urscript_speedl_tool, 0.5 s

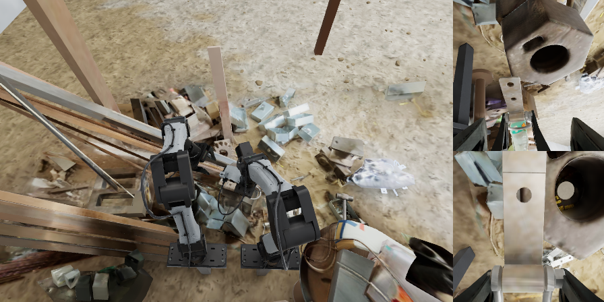R 49 886 409, -11 99 12, 37 -7 92, 48. L -86 828 479, 53 84 -7, 40 -17 90, 61. Camera 1298, -2 83 55, 100 2 0

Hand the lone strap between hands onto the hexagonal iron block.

speedl(in_tool([0.002, 0.001, 0.001, 0.00, 0.00, 0.00]), a=5) # right
rq_move(244) # right
speedl(in_tool([0.001, -0.001, 0.000, -0.01, 0.00, -0.01]), a=5) # left
rq_move(99) # left
